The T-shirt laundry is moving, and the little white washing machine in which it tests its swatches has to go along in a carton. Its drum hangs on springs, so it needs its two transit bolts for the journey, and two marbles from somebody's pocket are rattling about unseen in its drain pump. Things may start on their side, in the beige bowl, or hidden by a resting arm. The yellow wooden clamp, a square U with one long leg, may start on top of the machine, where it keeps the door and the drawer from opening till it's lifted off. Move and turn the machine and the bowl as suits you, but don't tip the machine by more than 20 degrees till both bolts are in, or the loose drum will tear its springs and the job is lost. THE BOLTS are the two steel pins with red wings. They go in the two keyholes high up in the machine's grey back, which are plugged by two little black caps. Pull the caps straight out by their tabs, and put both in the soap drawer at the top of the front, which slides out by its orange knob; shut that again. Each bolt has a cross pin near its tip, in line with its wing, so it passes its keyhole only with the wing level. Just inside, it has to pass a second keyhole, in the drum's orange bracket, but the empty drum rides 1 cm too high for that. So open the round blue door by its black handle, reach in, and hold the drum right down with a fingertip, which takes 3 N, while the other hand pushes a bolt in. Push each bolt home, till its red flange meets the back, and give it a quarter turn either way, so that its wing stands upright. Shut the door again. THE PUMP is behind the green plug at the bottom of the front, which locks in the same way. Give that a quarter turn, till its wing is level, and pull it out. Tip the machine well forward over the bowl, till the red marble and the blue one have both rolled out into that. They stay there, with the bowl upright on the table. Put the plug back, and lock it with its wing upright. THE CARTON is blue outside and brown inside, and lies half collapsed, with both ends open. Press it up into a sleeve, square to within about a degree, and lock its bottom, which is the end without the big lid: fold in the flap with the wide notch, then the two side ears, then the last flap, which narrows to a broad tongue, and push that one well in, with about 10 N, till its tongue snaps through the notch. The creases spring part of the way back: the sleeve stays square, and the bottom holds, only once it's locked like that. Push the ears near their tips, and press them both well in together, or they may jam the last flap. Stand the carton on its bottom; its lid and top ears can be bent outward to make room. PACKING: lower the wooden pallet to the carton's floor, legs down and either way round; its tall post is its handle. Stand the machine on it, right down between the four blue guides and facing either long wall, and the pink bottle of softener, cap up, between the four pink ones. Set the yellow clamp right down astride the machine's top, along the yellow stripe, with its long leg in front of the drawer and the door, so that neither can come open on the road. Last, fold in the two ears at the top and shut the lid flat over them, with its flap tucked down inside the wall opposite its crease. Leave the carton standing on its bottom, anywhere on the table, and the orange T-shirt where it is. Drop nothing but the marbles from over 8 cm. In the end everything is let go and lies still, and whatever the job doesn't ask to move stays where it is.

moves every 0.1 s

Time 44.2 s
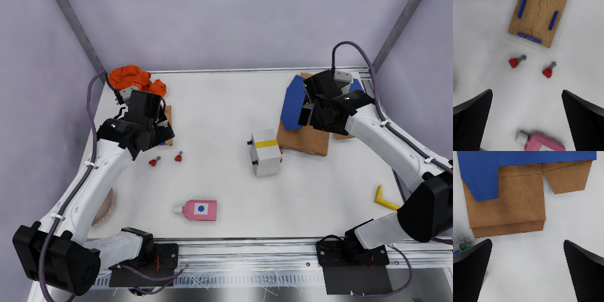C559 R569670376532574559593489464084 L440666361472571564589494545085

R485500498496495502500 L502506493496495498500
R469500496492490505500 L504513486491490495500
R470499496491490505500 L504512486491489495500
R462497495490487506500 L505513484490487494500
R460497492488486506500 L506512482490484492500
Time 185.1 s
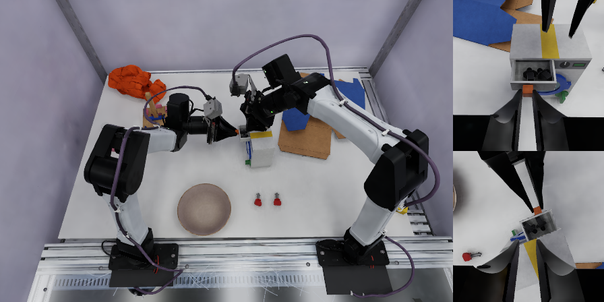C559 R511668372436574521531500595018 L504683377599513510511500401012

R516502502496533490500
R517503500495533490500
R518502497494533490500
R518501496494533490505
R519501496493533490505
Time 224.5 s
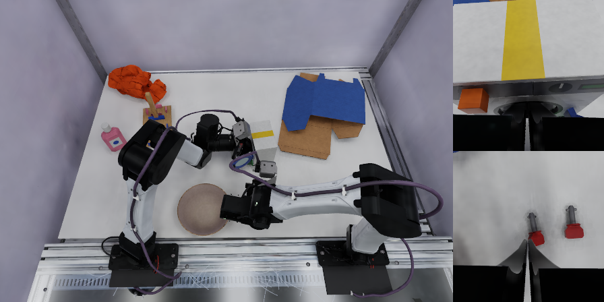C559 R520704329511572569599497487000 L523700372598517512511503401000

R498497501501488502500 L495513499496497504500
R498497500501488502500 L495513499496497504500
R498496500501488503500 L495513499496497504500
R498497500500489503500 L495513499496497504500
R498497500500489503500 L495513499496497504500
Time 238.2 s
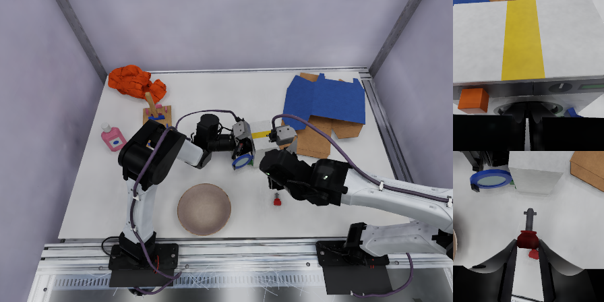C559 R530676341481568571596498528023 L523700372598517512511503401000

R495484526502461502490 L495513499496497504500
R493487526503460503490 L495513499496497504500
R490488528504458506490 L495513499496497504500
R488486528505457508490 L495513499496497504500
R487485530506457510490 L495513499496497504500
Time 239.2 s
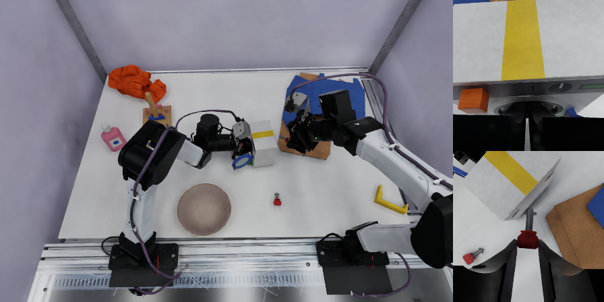C559 R544678366442569542559500581023 L523700372598517512511503401000

R491480530509457513490 L495513499496497504500
R493484527508458513490 L495513499496497504500
R494489524507459513490 L495513499496497504500
R496492521506460514490 L495513499496497504500
R496498519505461514490 L495513499496497504500
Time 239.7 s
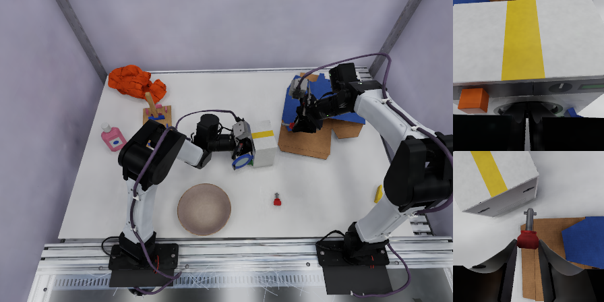C559 R549679381427567517523499597023 L523700372598517512511503401000

R497503516503462515490 L495513499496497504500
R493511509502465515490 L495513499496497504500
R490513502501471516490 L495513499496497504500
R487509495501477515490 L495513499496497504500
R483502494501483515490 L495513499496497504500
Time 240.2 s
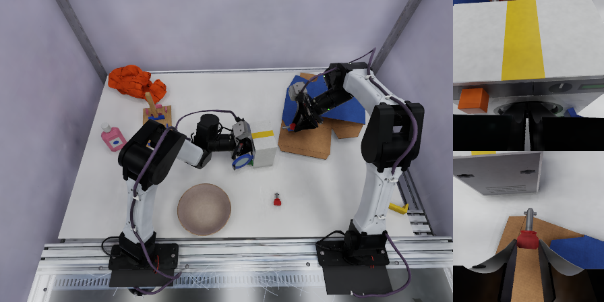C559 R551690386424564489487501599023 L523700372598517512511503401000

R481496499502489515490 L495513499496497504500
R479495501502492514490 L495513499496497504500
R479496502501495514490 L495513499496497504500
R482493503501497513490 L495513499496497504500
R479491503500498513490 L495513499496497504500
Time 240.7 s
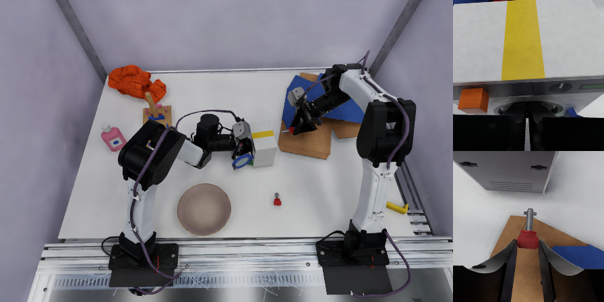C559 R551693385424563483478499598023 L523700372598517512511503401000

R477489503500499512490 L495513499496497504500
R475489502500499512490 L495513499496497504500
R474489502500500512490 L495513499496497504500
R475489503500501512490 L495513499496497504500
R478489504499502512490 L495513499496497504500
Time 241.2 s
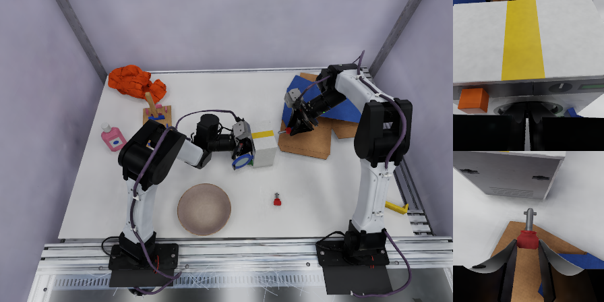C559 R548694385424563482475498597023 L523700372598517512511503401000

R480489504499502512490 L495513499496497504500
R482489503498503512490 L495513499496497504500
R483489503498503512490 L495513499496497504500
R483489502498503512490 L495513499496497504500
R483489502498502512490 L495513499496497504500
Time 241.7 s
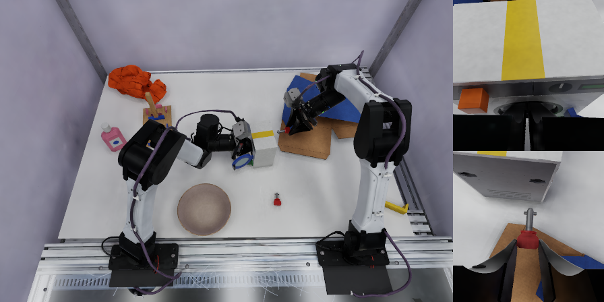C559 R547693385423562482475497597023 L523700372598517512511503401000

R484490502498502511490 L495513499496497504500
R486491501498502509490 L495513499496497504500
R490493501498502507490 L495513499496497504500
R493494502499501506490 L495513499496497504500
R496496502500501504490 L495513499496497504500
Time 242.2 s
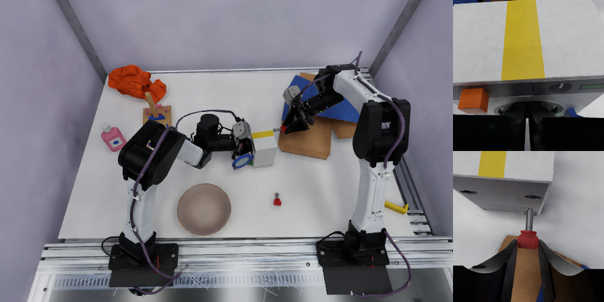C559 R543691385419555482477498597023 L523700372598517512511503401000

R498498502 L495513499496497504500
R500498502 L495513499496497504500
R501498502 L495513499496497504500
R502499501 L495513499496497504500
R502499501 L495513499496497504500
R502499501 L495513499496497504500
R502499501 L495512499496497503500
L495513499496497504500
L495513499496497504500
R499498500 L495513499496497504500
R497496500 L495513499496497504500
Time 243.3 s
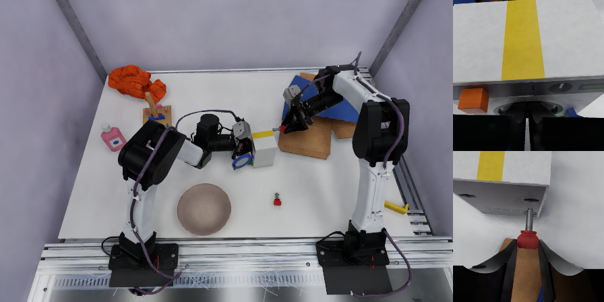C559 R543691386417554482477497597023 L523700372598517512511503401000

R495496500 L495513499496497504500
R495496499 L495513499496497504500
R495496499 L495513499496497504500
R496496499 L495513499496497504500
R497496499 L495513499496497504500
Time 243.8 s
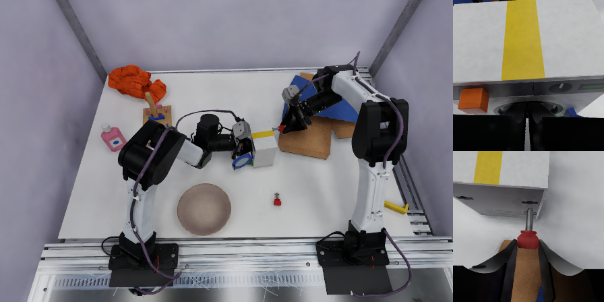C559 R542691386418554483478497597023 L523700372598517512511503401000

R498496499 L495513499496497504500
R498496499 L495513499496497504500
R498496498 L495513499496497504500
R499496499 L495513499496497504500
R500496499 L495513499496497504500
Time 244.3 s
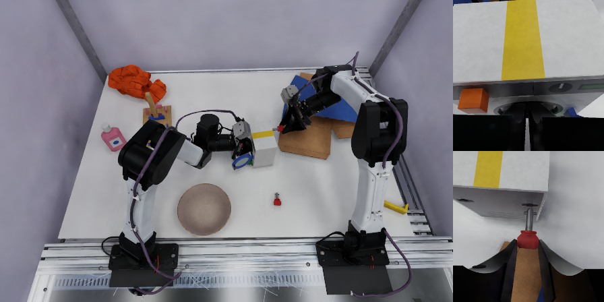C559 R541691386418554482477498597023 L523700372598517512511503401000

R501496500 L495513499496497504500
R501497500 L495513499496497504500
L495513499496497504500
L495513499496497504500
L495513499496497504500
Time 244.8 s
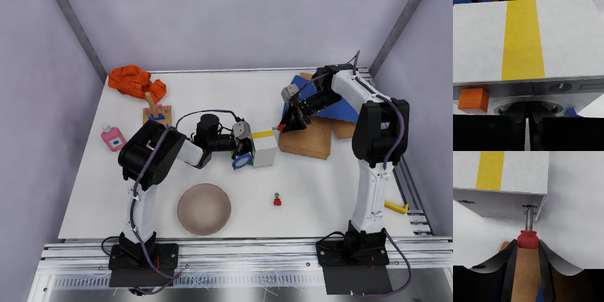C559 R541690386418554483477497597023 L523700372598517512511503401000

L495513499496497504500
L495513499496497504500
L495513499496497504500
L495513499496497504500
L495513499496497504500
L495513499496497504500
L495513499496497504500
R502502499 L495513499496497504500
R503503498 L495513499496497504500
R501503498 L495513499496497504500
R499503497 L495513499496497504500
R498503497 L495513499496497504500
R500503498 L495513499496497504500
R500502498 L495513499496497504500
R499501498 L495513499496497504500
R499501498 L495513499496497504500
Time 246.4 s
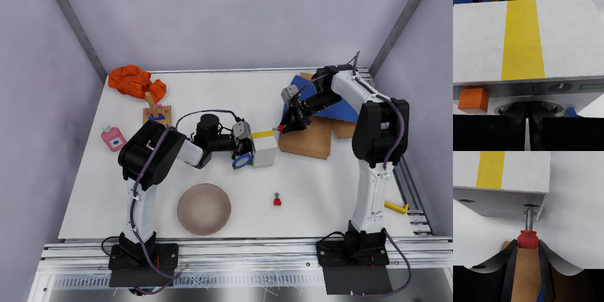C559 R541691385418554483477497597023 L523700372598517512511503401000

L495513499496497504500
L495513499496497504500
L495513499496497504500
L495513499496497504500
L495513499496497504500
L495513499496497504500
L495513499496497504500
L495513499496497504500
L495513499496497504500
R499499501 L495513499496497504500
R498497501 L495513499496497504500
R497497501 L495513499496497504500
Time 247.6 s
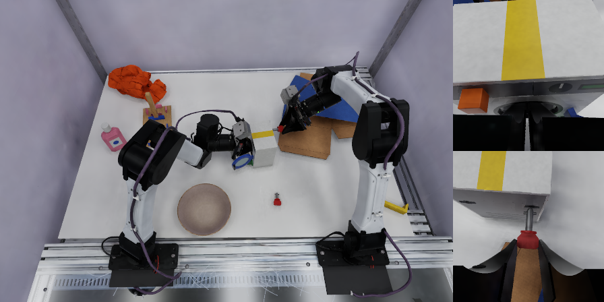C559 R541691385418554483477497597023 L523700372598517512511503401000

R496497501 L495513499496497504500
R497497501 L495513499496497504500
R498497502 L495513499496497504500
R498497502 L495513499496497504500
R498497502 L495513499496497504500
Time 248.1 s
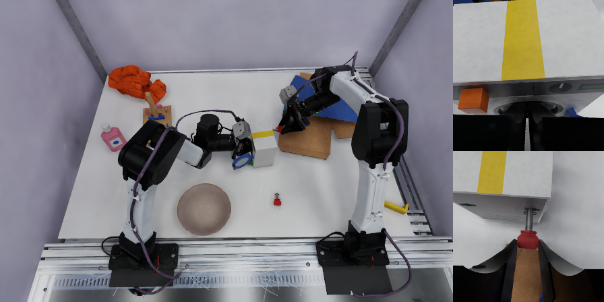C559 R540691385418554482477498597023 L523700372598517512511503401000

R496498502 L495513499496497504500
R494498502 L495513499496497504500
R493498501 L495513499496497504500
R492498500 L495513499496497504500
R494498499 L495513499496497504500
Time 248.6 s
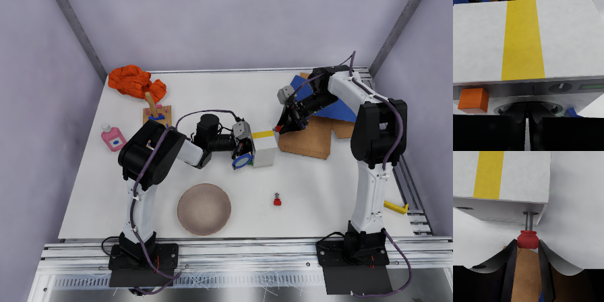C559 R539691385418555482477497597023 L523700372598517512511503401000

R495497499 L495513499496497504500
R497497500 L495513499496497504500
R498497500 L495513499496497504500
R498497500 L495513499496497504500
R498497500 L495513499496497504500
R498497500 L495512499496497503500
R498498500 L495513499496497504500
R498498500 L495513499496497504500
R498498500 L495513498496497504500
R498498500 L495513499496497504500
R499498500 L495513499496497504500
R499498500 L495513498495497504500
R496497500 L495513498496497504500
R493497500 L495513499496497504500
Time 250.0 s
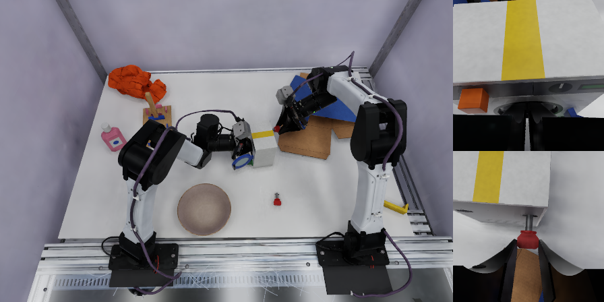C559 R538691385419555483477497597023 L523700372598517512511503401000

R491497499 L495513499496497504500
R489497499 L495513499496497504500
R489496499 L495513499496497504500
R490496499 L495513499496497504500
R490496499 L495513499496497504500
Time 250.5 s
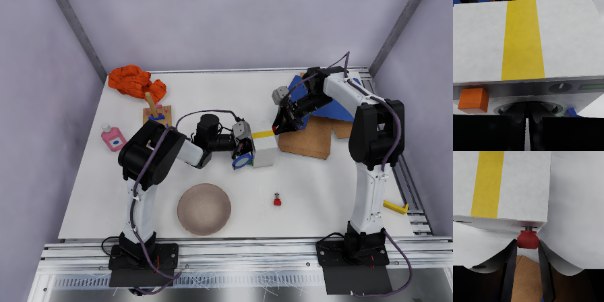C559 R535691384419555482477497597023 L523700372598517512511503401000

R490495498 L495513498496497504500
R493495499 L495513499496497504500
R495496499 L495513499496497504500
R495496499 L495513498496497504500
R495496500 L495513498496497504500
